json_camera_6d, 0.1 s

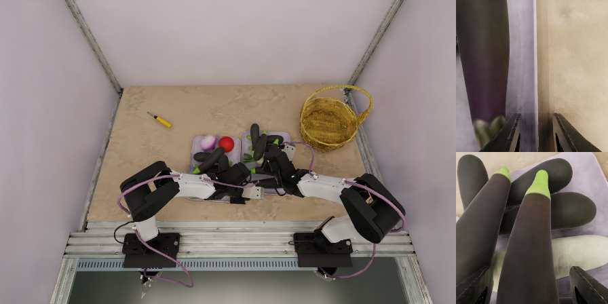R 180 28 1002, -6 -34 94, 93 33 18, 61. L 88 162 984, 59 25 76, -8 96 -26, 28. Camera 954, -1 -49 -87
{"right": {"position": [0.180, 0.028, 1.002], "rotation": [0.374, -0.880, -0.294, 0.926, 0.333, 0.180], "gripper": 0.061}, "left": {"position": [0.088, 0.162, 0.984], "rotation": [0.802, -0.095, -0.590, -0.077, 0.963, -0.260], "gripper": 0.028}}

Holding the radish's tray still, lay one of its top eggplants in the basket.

{"right": {"position": [0.178, 0.026, 1.001], "rotation": [0.376, -0.878, -0.296, 0.924, 0.334, 0.185], "gripper": 0.060}, "left": {"position": [0.084, 0.165, 0.987], "rotation": [0.813, -0.101, -0.574, -0.072, 0.960, -0.270], "gripper": 0.028}}
